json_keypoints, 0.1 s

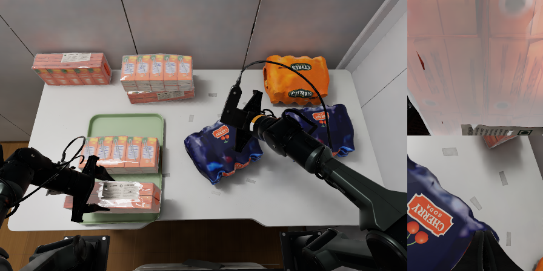R 346 -109 202, 56 32 -77, 82 -34 46, 0. L 143 234 148, -11 -52 -85, 99 -7 -8, 70. Camera 2 -2 862, 40 -3 -92, -1 -100 2
{"right": {"points": [279.2, -147.2, 293.5, 337.9, -105.5, 197.0, 354.4, -112.3, 206.2]}, "left": {"points": [155.3, 296.3, 250.5, 187.3, 231.1, 144.9, 97.9, 237.6, 152.0]}}

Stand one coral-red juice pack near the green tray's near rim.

{"right": {"points": [279.1, -147.2, 293.3, 337.9, -105.6, 196.8, 354.3, -112.3, 206.0]}, "left": {"points": [153.2, 300.7, 231.9, 166.9, 243.8, 124.2, 117.2, 245.1, 128.8]}}
